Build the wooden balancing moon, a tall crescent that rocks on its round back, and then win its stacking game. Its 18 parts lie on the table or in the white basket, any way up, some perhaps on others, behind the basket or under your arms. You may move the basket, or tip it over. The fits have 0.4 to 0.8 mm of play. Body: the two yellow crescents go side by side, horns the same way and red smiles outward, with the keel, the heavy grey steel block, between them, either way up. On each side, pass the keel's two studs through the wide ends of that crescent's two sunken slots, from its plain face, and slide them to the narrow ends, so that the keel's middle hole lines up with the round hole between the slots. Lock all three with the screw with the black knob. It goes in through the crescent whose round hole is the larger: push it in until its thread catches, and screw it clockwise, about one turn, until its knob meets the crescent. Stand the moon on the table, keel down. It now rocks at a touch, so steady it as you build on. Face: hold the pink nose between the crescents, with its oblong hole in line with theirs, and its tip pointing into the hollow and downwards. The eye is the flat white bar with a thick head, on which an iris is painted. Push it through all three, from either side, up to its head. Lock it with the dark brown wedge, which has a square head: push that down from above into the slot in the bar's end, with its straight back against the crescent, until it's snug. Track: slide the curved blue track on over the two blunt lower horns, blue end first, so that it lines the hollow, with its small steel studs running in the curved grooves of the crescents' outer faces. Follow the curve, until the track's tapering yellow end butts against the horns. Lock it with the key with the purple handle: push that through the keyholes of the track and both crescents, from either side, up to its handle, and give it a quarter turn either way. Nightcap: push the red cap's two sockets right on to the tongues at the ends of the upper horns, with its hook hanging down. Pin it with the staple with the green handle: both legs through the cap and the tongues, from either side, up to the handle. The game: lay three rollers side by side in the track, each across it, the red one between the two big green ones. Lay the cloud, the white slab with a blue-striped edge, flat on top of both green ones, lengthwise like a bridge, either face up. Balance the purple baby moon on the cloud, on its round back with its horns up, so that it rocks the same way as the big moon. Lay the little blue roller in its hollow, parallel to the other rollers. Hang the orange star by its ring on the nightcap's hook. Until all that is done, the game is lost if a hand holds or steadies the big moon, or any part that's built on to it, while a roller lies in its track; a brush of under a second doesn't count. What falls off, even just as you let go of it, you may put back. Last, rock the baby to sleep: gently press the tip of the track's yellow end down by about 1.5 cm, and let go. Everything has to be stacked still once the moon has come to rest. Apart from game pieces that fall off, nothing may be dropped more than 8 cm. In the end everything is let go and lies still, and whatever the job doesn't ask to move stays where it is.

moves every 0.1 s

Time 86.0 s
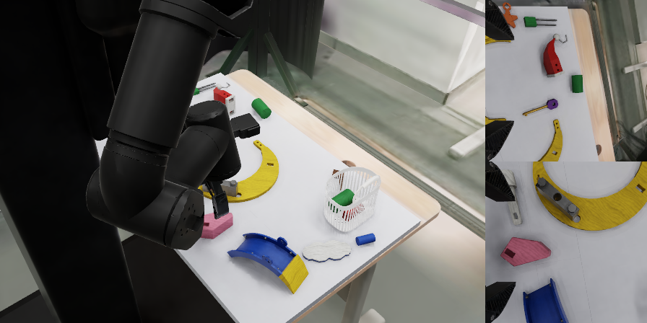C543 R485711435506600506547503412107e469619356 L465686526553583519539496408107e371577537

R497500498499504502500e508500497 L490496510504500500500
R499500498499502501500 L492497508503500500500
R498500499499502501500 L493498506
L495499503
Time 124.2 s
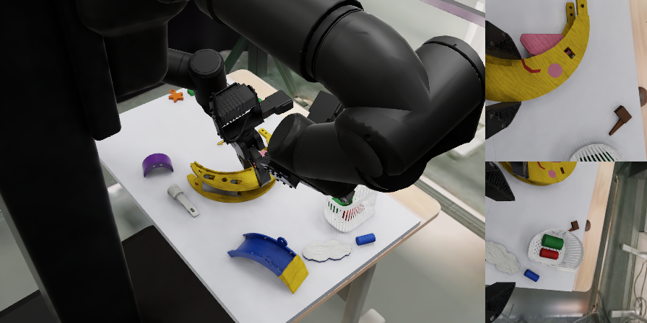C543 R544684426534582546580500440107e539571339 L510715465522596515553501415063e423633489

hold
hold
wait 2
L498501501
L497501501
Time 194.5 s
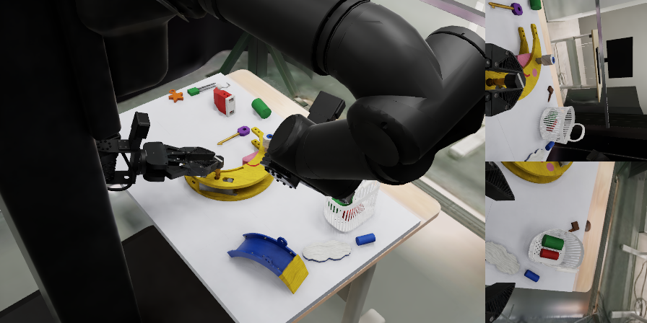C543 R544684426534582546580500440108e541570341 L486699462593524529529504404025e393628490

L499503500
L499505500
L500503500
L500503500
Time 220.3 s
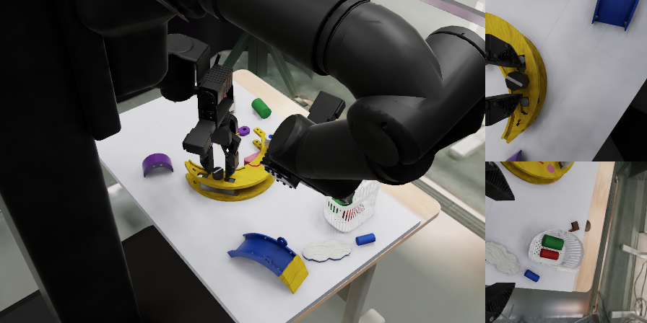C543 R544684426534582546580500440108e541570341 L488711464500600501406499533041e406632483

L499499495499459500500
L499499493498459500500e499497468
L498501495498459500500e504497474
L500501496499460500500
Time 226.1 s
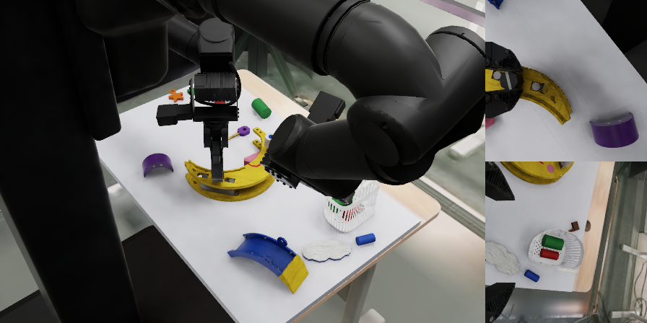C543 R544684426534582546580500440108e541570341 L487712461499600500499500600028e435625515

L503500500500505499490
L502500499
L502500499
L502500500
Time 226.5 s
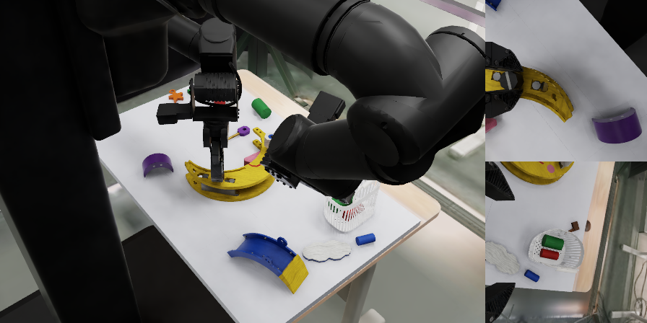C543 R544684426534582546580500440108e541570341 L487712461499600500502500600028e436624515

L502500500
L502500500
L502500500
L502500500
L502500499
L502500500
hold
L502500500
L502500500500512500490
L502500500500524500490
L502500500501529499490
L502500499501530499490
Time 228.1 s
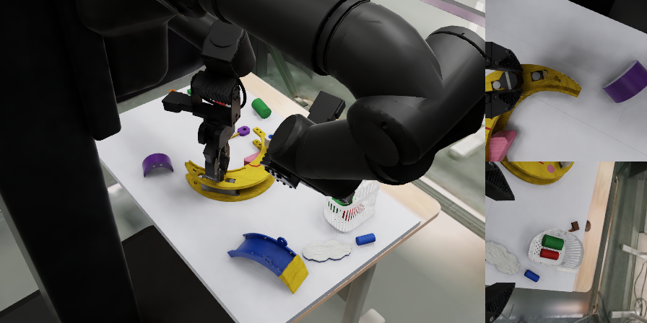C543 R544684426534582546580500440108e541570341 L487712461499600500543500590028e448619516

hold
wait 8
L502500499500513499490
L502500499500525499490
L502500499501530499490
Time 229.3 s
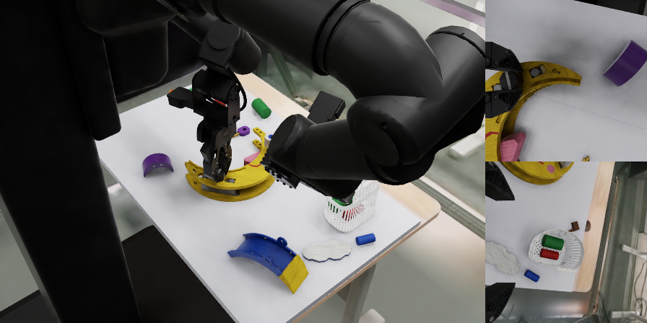C543 R544684426534582546580500440108e541570341 L487712462499600500563501578028e453617516

L502500499501530499490e536474504
L502500499500518499490e524481504
L501500500500506499490
hold
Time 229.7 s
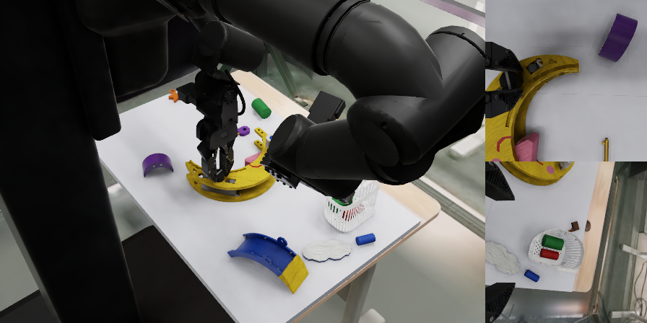C543 R544684426534582546580500440108e541570341 L487712461499600500577501563028e461611517

hold
hold
L501500499500512499490
L501500499500525500490
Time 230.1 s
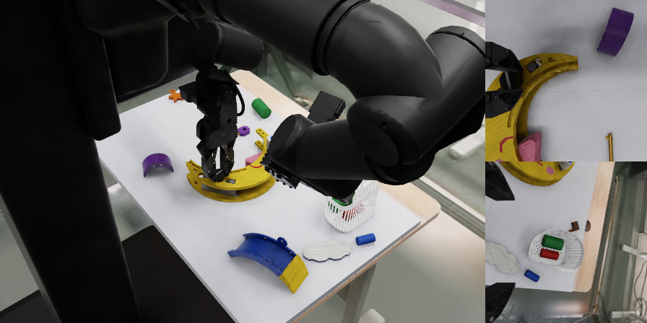C543 R544684426534582546580500440108e541570341 L487712461499600500584501554028e463609518

L501500499501530500490
L500500500501531499490
L499499502501519499490
L498499503501506500490
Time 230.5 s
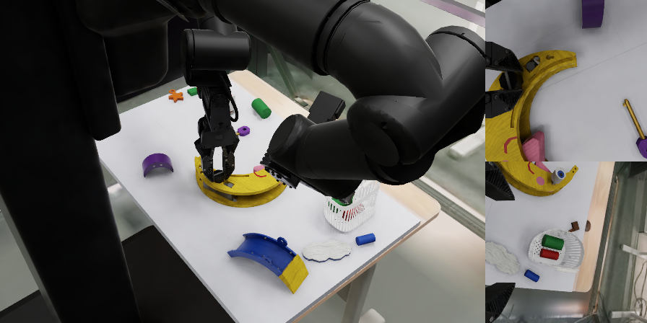C543 R544684426534582546580500440108e541570341 L487712461500600500597500525028e472600516

L500500501
hold
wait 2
L500500500500500500519
L500500500500500500519
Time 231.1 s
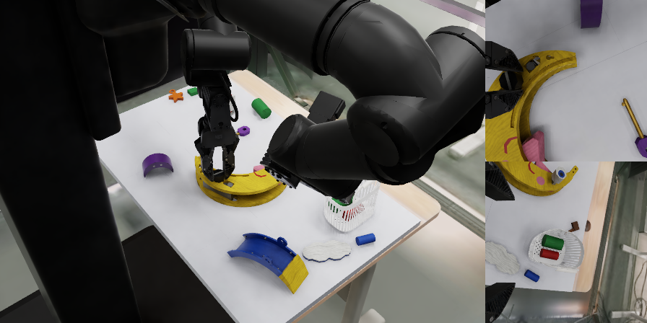C543 R544684426534582546580500440108e541570341 L487712461500600500597500525029e473600516

L501500500500500500516
L501499500500500500507
L501499500
hold
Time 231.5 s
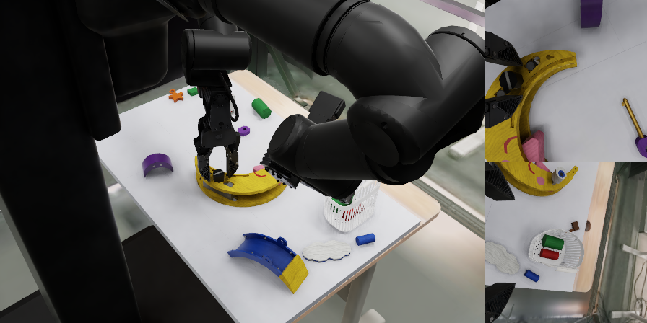C543 R544684426534582546580500440108e541570341 L487712461500600500597500525045e473599517

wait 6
L499488500
L499475500
L502470500
L502470500
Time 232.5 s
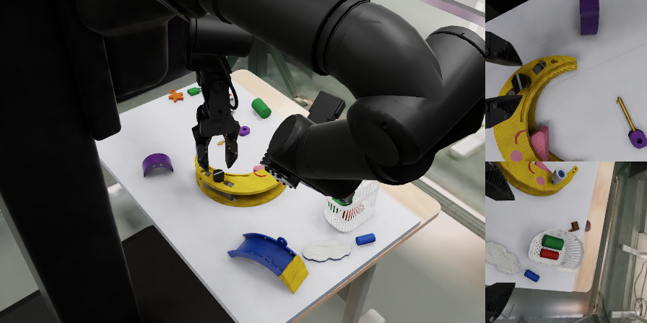C543 R544684426534582546580500440108e541570341 L487704461500600501597500524045e473597518

L502482500
L502495500
hold
L499501502
L499501502
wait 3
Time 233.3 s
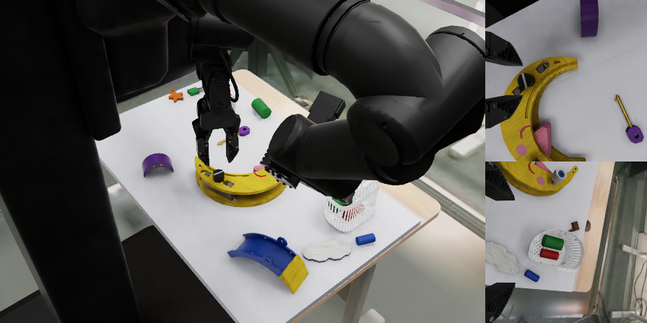C543 R544684426534582546580500440108e541570341 L487699461500600500597500525045e473596520

hold
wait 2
L491482512
L481465523
L480457528
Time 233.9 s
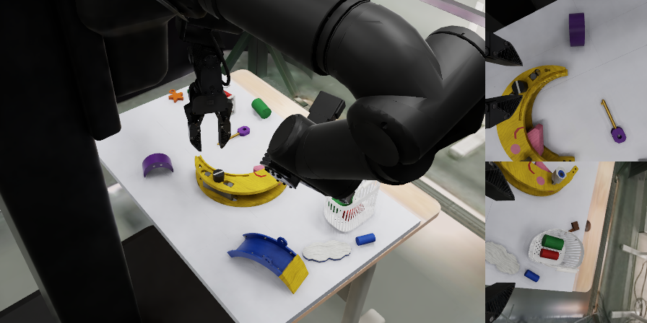C543 R544684426534582546580500440108e541570341 L481691468499600501597501525045e469592527

L481457527e491464533
L481457528e494454532
L483457533
L481457531
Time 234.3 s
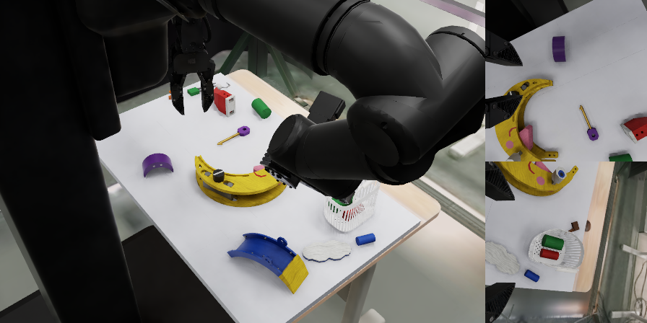C543 R544684426534582546580500440108e541570341 L473675477499600500597501525045e465580539

L481456529e479450528
L491474518e489463516
L500492509
hold
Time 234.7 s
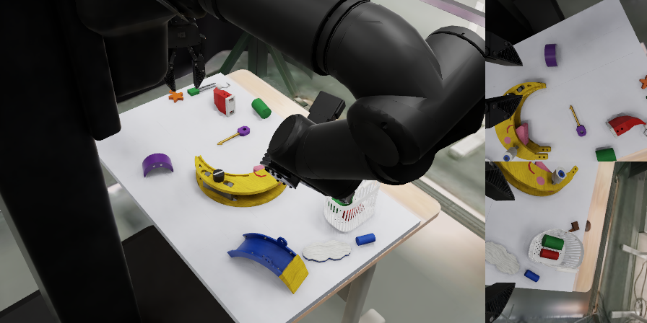C543 R544684426534582546580500440108e541570341 L469665485500600500597500525045e460567546

hold
hold
L503500497499498500500e498502501
L509501490495492500500e493508503
L519502482491484500500e486516506
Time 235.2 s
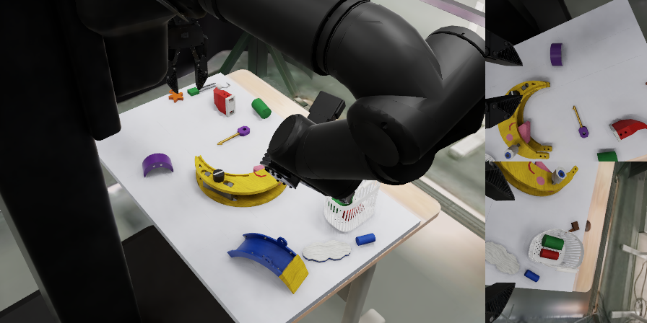C543 R544684426534582546580500440108e541570341 L471665482500600496595501532045e457570547

L530502479487476500500e479524507
L539502480484468501500e471530507
L546502489482461502500e464534507
L552503504481456503500e458534505
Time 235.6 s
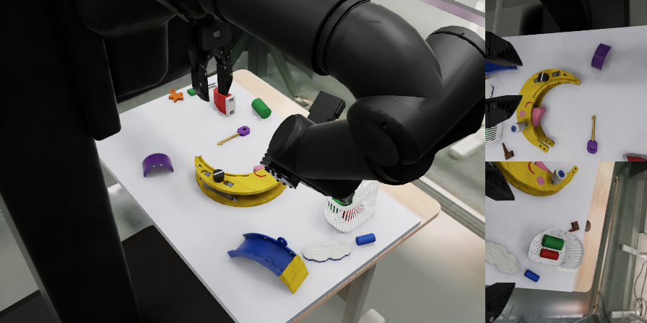C543 R544684426534582546580500440108e541570341 L488665476506596474569514571045e445581549

L552507527482451505500e452533504
L546512552483447506500e447529501
L534520577485445507500e442523499
L516527599488445507500e442517497
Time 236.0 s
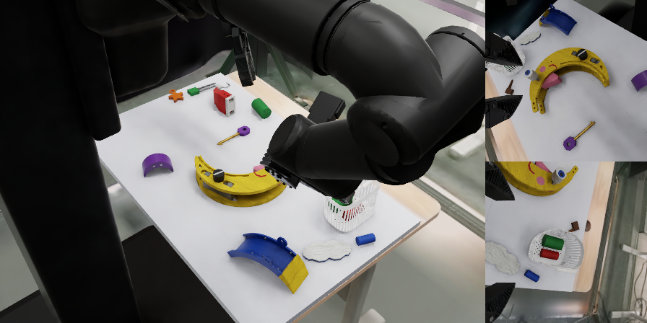C543 R544684426534582546580500440108e541570341 L506670500524590464502537593045e424591550

L495531615491446508500e443510495
L473531623494449509500e447502494
L454529624498452508500e452496494
L442523617500457508500e457492494
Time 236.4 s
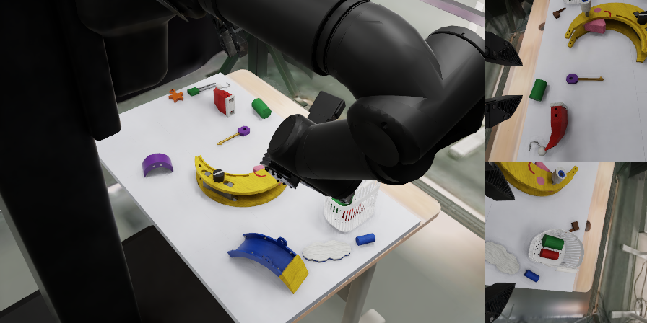C543 R544684426534582546580500440108e541570341 L494681550536591480438539568045e403591548

L435516602502464507500e465490495
L441509584503471505500e473489496
L451505561502479504500e481491497
L470502534501488503500e490495498
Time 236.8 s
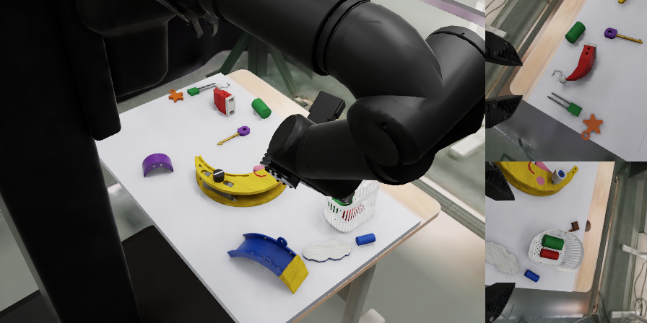C543 R544684426534582546580500440108e541570341 L475684579535594496416533543045e393588547

L487501513500495501500e496498499
L497501502
hold
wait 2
L502500498499499499500e499501499
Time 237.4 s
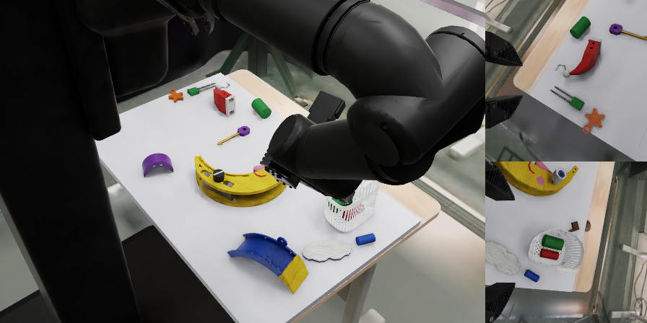C543 R544684426534582546580500440108e541570341 L472684583534594497414532540045e393588546

L513499491498498496500e499504498
L528498481496497492500e500508496
L542497470493496488500e500513494
L551493463491494485500e500516491
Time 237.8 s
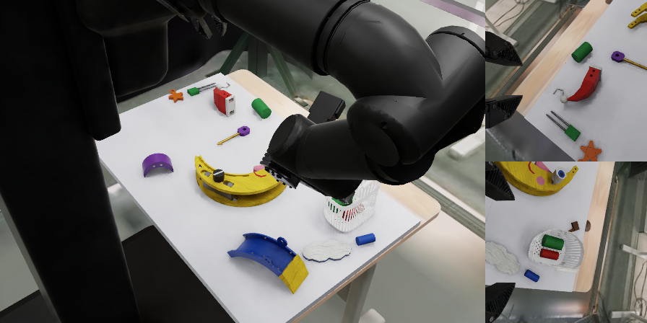C543 R544684426534582546580500440108e541570341 L485682575547588494417546532045e392591545

L556488458489492482500e498519489
L558482455486489480500e497522485
L556477456483486480500e496524482
L552473460481483479500e494525479
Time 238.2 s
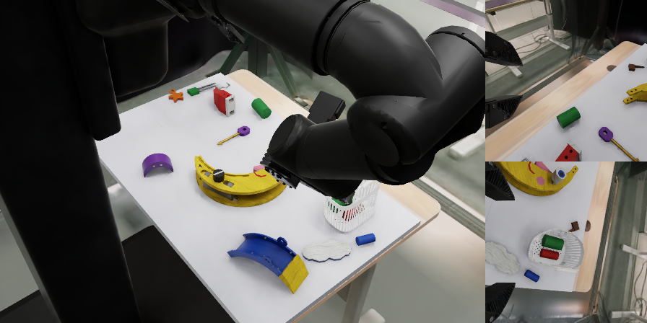C543 R544684426534582546580500440108e541570341 L506675561569572489429569509045e391598540

L544470467479480480500e491525475
L532471474477477483500e488525471
L520474484475475485500e486523467
L507481491474473487500e483521464
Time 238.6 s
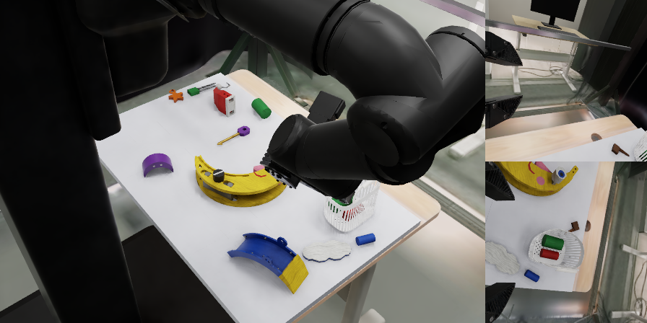C543 R544684426534582546580500440108e541570341 L521662552589546499458580457045e386609527

L494490499474471491500e481518461
L481499501473471494500e479515459
L470508501473471497500e478510457
L459518499473472501500e478506457
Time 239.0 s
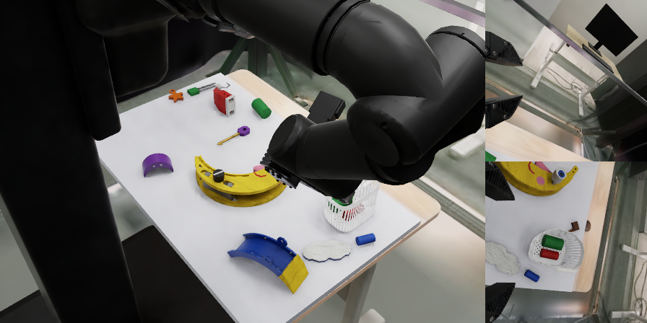C543 R544684426534582546580500440108e541570341 L512663554587544521491557418045e378614510

L452524493474474503500e478502457
L447527487475476505500e478498457
L444529480476478508500e479495458
L444527475479481509500e481492461
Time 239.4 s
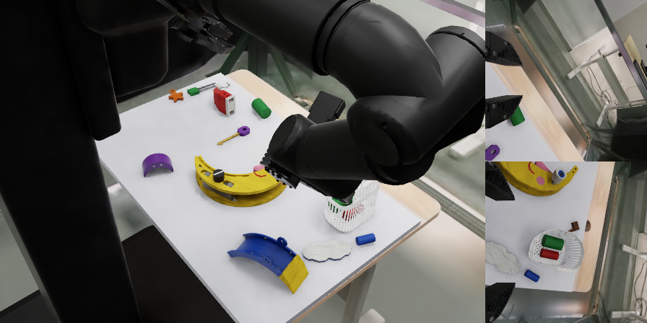C543 R544684426534582546580500440108e541570341 L490675548573561531519525405045e370614494

L447522471481484509500e482489464
L449519469483486509500e484488467
L454514469485489508500e486487470
L460511470487491507500e489488475
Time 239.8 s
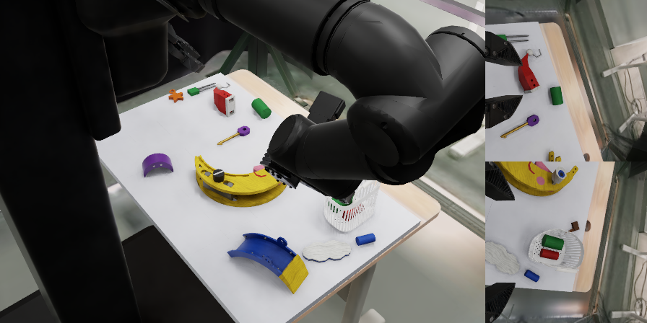C543 R544684426534582546580500440108e541570341 L472682537560575527533507406045e364610482

L468507476491493506500e491489480
L478505481494495505500e494492486
L488502489496497503500e497496492
L496500495e499498496
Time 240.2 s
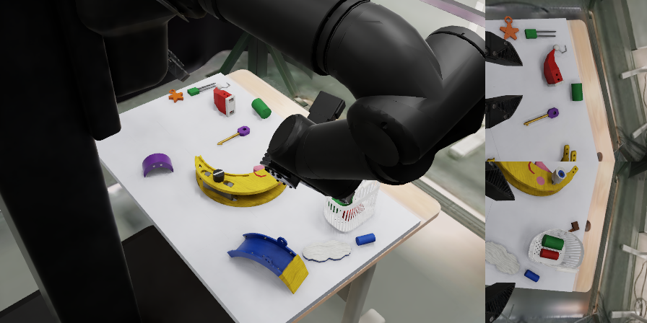C543 R544684426534582546580500440108e541570341 L462685529552582523540501408045e362607477

hold
hold
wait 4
R506498514495496502500
R512496527490492504500
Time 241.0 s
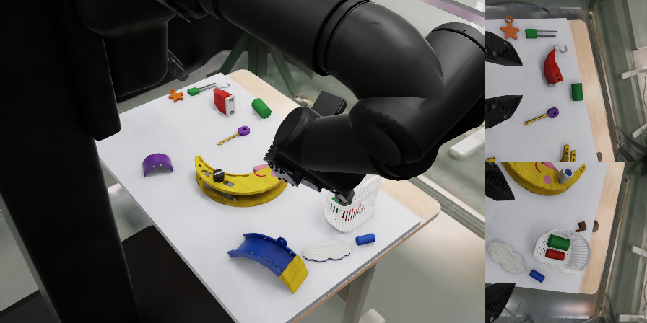C543 R544686427529586541582499443108e543570343 L462684529552582523540500408045e362606476

R518489536494492502500
R518490536494493501500
R517495534491492503500
R517494534494492502500
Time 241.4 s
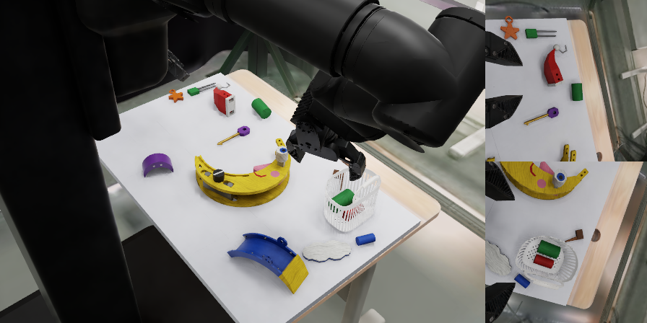C543 R549684439521592533588497453108e550573353 L462684529552582523540500408045e362606476

R519500533494493502500
R516508532492492503500
R515506530494493502500
R513512526494494502500
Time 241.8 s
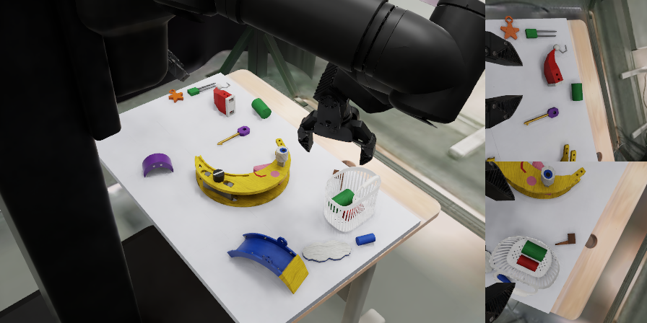C543 R555687449513596524593497462108e557577368 L462684529552582523540500408045e362606476

R512520524493494502500
R511521525493494502500e506517542
R510523523493495503500e503518542
R509526523494495503500
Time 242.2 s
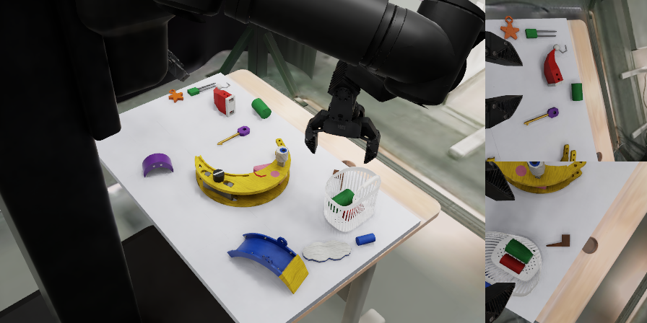C543 R559696458508599515595497470108e559583385 L462684529552582523540500408045e362606476

R509526521494495502500
R507517513495496501500
R506514511496497501500
R506514510496497502500
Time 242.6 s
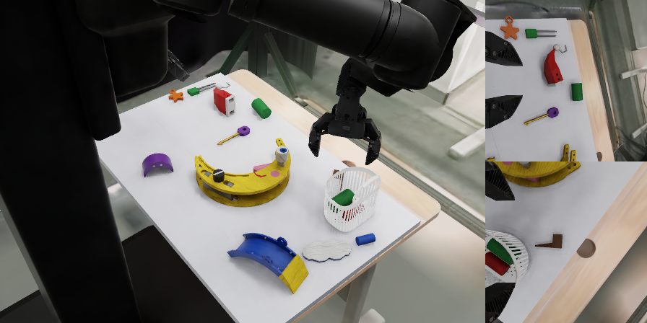C543 R561704464504600508597498476108e559587399 L462684529552582523540500408045e362606476

R504513511496497501500
R505510509497498500500
R503509507498498501500
R503507504
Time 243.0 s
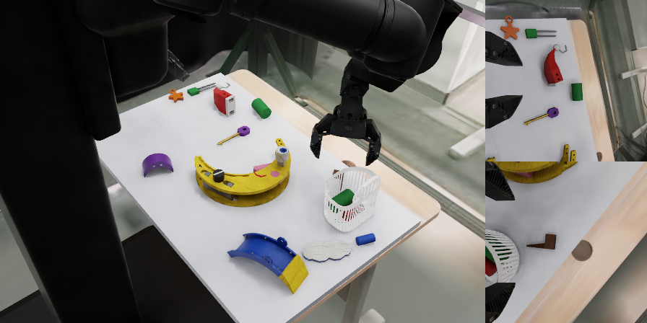C543 R563708467502600505598499479108e557589407 L462684529552582523540500408045e362606476

R503506504498499500500
R502506504
R502505505498498500500
R502506504
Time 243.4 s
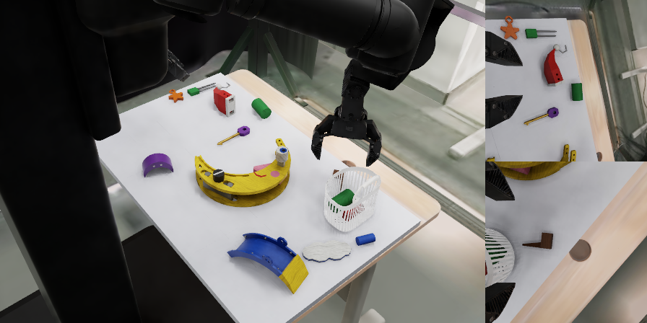C543 R563711469502600503598499480108e556590411 L462684529552582523540500408045e362606476

R501503503
hold
hold
hold
hold
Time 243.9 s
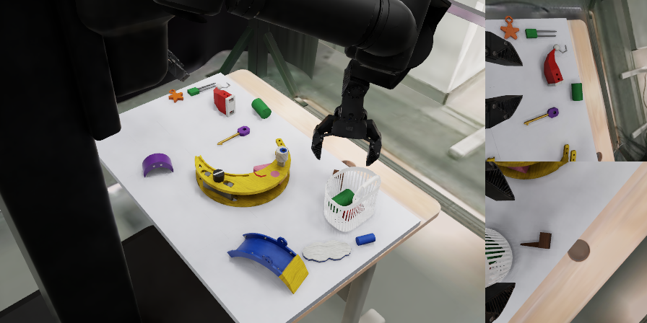C543 R564711469502600502598499481108e555590413 L462684529552582523540500408045e362606476

R500504500500500501475
R500507500500500501475
R500509500500501500460
R499509500500501500466
